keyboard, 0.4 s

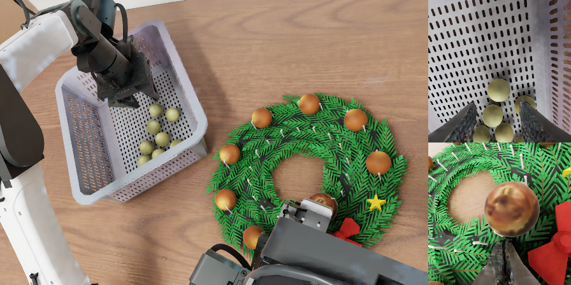R -133 669 245, 18 63 75, 86 28 -44, 0. L -418 634 554, 1 100 8, 99 -2 14, 40. Camera 699, -33 79 52, 92 39 0

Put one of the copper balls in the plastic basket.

R> r1 L> r26 w1 x1
